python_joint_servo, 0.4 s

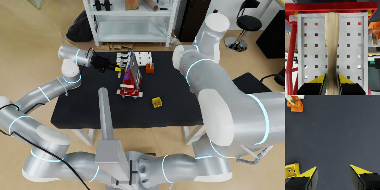R joints 102 -51 -93 126 10 37 -12, 519 -329 251, 17 3 -99, 19 -98 0, 48. L joints 59 -58 -59 105 21 35 -91, 596 103 198, -15 -97 -21, 99 -15 0, 17. Camera -115 -42 965, 55 -1 -84, 1 -100 2
right.servo_j([1.779, -0.884, -1.629, 2.204, 0.171, 0.644, -0.207])
right.gripper.move(0.048)
left.servo_j([1.027, -1.008, -1.036, 1.836, 0.360, 0.617, -1.587])
left.gripper.move(0.017)

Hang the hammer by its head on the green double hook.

left.servo_j([1.010, -1.026, -1.019, 1.843, 0.370, 0.643, -1.595])
left.gripper.move(0.000)
